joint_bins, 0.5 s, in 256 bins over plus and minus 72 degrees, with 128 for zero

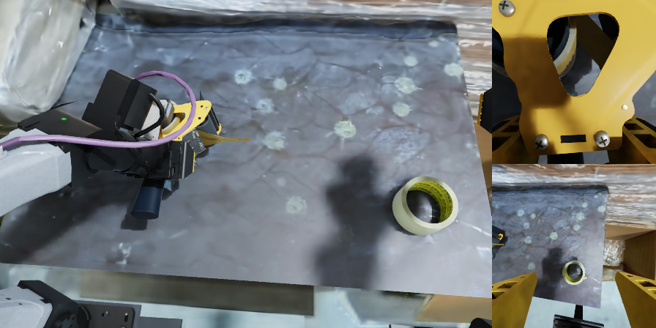R joints -6 68 79 -68 -12 -6, 280 -303 282, 55 15 -82, 11 -99 -11, 93. L joints -23 82 46 -32 4 -21, 280 183 73, 32 -20 -93, -8 -98 18, 62. Camera 27 -7 663, 40 8 -92, 7 -100 -5

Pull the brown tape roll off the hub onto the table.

140 119 100 165 115 141 255 138 136 145 117 158 111 60
